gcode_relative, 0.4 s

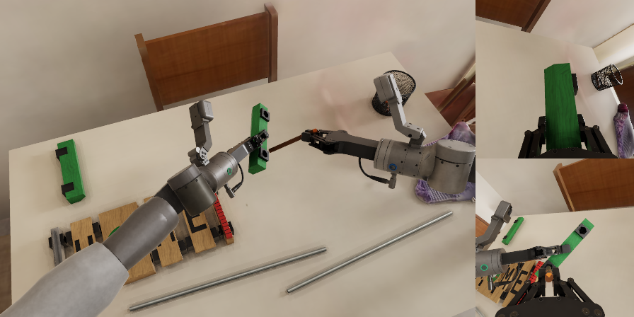R 476 -252 212, 71 64 -29, 46 -74 -50, 9. L 566 -182 116, 56 -71 -43, -28 -65 71, 40. Camera 121 20 811, 50 -18 -85, -33 -94 0

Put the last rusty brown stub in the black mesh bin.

T1 G91 G1 X45.1 Y-67.7 Z-10.6 A-9.5 B-1.3 C-3.9 S0.0
T2 G91 G1 X0.0 Y0.0 Z0.0 A0.0 B0.0 C0.0 S0.0
